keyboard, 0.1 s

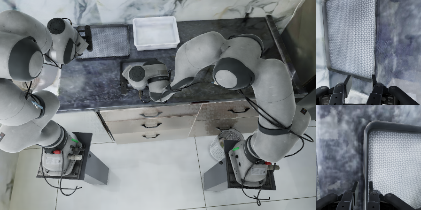R -84 1097 647, -3 93 37, -9 -37 92, 22. L -407 949 811, -6 88 46, 9 47 -88, 41. Camera 1125, 1 90 44, 100 -1 0

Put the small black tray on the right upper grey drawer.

R> x1 L> a1 s1 x1
